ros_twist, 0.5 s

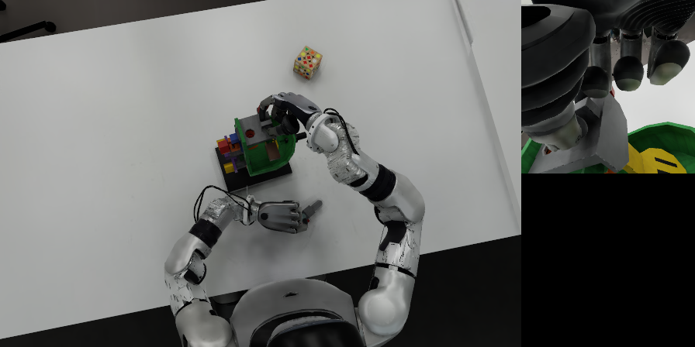R 386 -12 239, -9 70 -71, -99 -13 -1, 13, tips -6 -85 130, -8 -111 130, 2 -77 89, 16 -82 84, 33 -86 75. L 207 -73 43, -1 -70 -72, -46 -63 62, 15, tips -4 81 131, -6 109 130, 3 80 84, 18 83 80, 32 84 73. Camera 136 38 864, 24 -4 -97, -17 -99 0

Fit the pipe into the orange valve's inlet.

right_twist: {linear: {x: 0.000, y: 0.000, z: 0.000}, angular: {x: 0.00, y: 0.00, z: 0.00}}
right_gripper: {position: 0.017}
right_thumb: {thumb_x: 0.000, thumb_y: 0.000, thumb_z: 0.000}
right_index: {index_x: 0.000, index_y: 0.000, index_z: 0.000}
right_middle: {middle_x: 0.000, middle_y: 0.000, middle_z: 0.000}
right_ring: {ring_x: 0.000, ring_y: 0.000, ring_z: 0.000}
right_little: {little_x: 0.000, little_y: 0.000, little_z: 0.000}
left_twist: {linear: {x: 0.000, y: 0.002, z: 0.083}, angular: {x: 0.00, y: 0.00, z: 0.00}}
left_gripper: {position: 0.000}
left_thumb: {thumb_x: 0.000, thumb_y: 0.000, thumb_z: 0.000}
left_index: {index_x: 0.000, index_y: 0.000, index_z: 0.000}
left_middle: {middle_x: 0.000, middle_y: 0.000, middle_z: 0.000}
left_ring: {ring_x: 0.000, ring_y: 0.000, ring_z: 0.000}
left_little: {little_x: 0.000, little_y: 0.000, little_z: 0.000}
